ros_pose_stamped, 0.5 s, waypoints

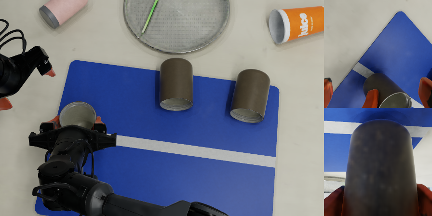R 293 163 97, 72 9 -69, -10 99 2, 75. L 333 260 175, 24 -19 -95, 59 -75 29, 99. Camera -12 -42 993, 37 4 -93, 11 -99 0
right_pose: {position: {x: 0.2932, y: 0.1635, z: 0.0974}, orientation: {x: -0.041, y: 0.918, z: 0.029, w: 0.393}}
right_gripper: {position: 0.0751}
left_pose: {position: {x: 0.3327, y: 0.2598, z: 0.1750}, orientation: {x: 0.932, y: 0.328, z: 0.082, w: 0.129}}
left_gripper: {position: 0.0992}

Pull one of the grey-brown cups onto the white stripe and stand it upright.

right_pose: {position: {x: 0.2897, y: 0.1689, z: 0.0804}, orientation: {x: -0.076, y: 0.907, z: 0.022, w: 0.415}}
right_gripper: {position: 0.0599}
left_gripper: {position: 0.0993}
